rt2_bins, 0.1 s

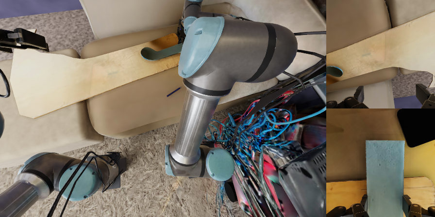R 685 -238 37, 0 0 -100, -96 -29 0, 59. L 379 306 414, 47 1 -88, 1 100 2, 88. Camera 77 -11 743, 28 -9 -96, -11 -99 6

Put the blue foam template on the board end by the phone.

0 128 128 127 128 128 128 202 128 128 128 128 128 128 0
